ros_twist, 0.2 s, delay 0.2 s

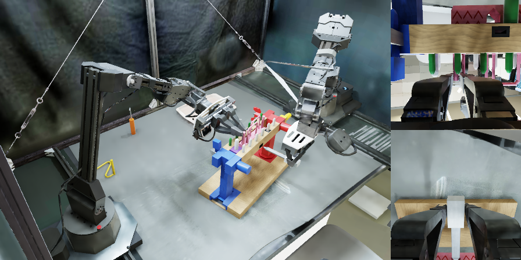R -212 -33 151, 1 0 -100, -19 98 0, 20. L -84 44 208, -95 -19 -26, 20 -98 1, 7. Camera -573 586 755, 63 -49 -60, -62 -79 0

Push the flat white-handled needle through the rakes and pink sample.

right_twist: {linear: {x: -0.002, y: 0.000, z: 0.001}, angular: {x: 0.00, y: 0.00, z: 0.00}}
right_gripper: {position: 0.000}
left_twist: {linear: {x: 0.000, y: 0.000, z: 0.000}, angular: {x: 0.00, y: 0.00, z: 0.00}}
left_gripper: {position: 0.000}
